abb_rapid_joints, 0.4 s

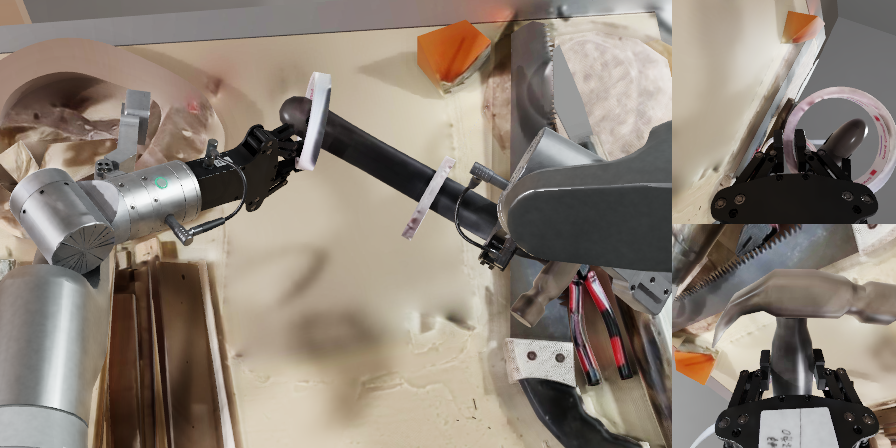R joints 75 40 -107 -103 -75 -56 43, 383 -161 147, 22 -6 -97, -73 66 -20, 37. L joints -24 11 18 -55 -113 55 26, 504 20 132, 31 -82 -48, 42 -34 84, 10. Camera 122 57 983, 33 -7 -94, -20 -98 0
T_ROB_R: MoveAbsJ [74.6,40.0,-106.9,-103.2,-74.9,-56.1,42.7], vmax, fine, tool0;
T_ROB_R: g_MoveTo 37.4;
T_ROB_L: MoveAbsJ [-24.5,10.9,18.2,-54.9,-112.8,54.8,25.6], vmax, fine, tool0;
T_ROB_L: g_MoveTo 10.1;

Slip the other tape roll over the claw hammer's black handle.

T_ROB_R: g_MoveTo 0.0;
T_ROB_L: MoveAbsJ [-15.3,8.0,21.6,-64.3,-109.1,48.0,24.4], vmax, fine, tool0;
T_ROB_L: g_MoveTo 0.0;
